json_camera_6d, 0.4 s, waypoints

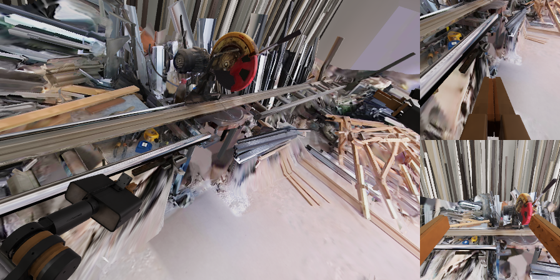R 455 -120 534, -67 -65 36, 65 -27 72, 72. L -225 134 577, 21 -7 97, 85 50 -15, 0. Base. Head -30 42. Camera 677, 33 -74 -58
{"right": {"position": [0.455, -0.120, 0.534], "rotation": [0.369, -0.711, -0.598, 0.646, -0.266, 0.715], "gripper": 0.072}, "left": {"position": [-0.225, 0.134, 0.577], "rotation": [0.473, -0.865, -0.165, 0.854, 0.496, -0.153], "gripper": 0.000}, "base": [0.000, 0.000, 0.000], "head": [-0.522, 0.732]}

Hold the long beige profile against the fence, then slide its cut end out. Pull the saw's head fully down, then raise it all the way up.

{"right": {"position": [0.455, -0.120, 0.534], "rotation": [0.367, -0.714, -0.596, 0.645, -0.265, 0.716], "gripper": 0.072}, "left": {"position": [-0.225, 0.134, 0.577], "rotation": [0.474, -0.865, -0.165, 0.854, 0.497, -0.152], "gripper": 0.000}, "base": [0.017, -0.009, -0.001], "head": [-0.508, 0.735]}
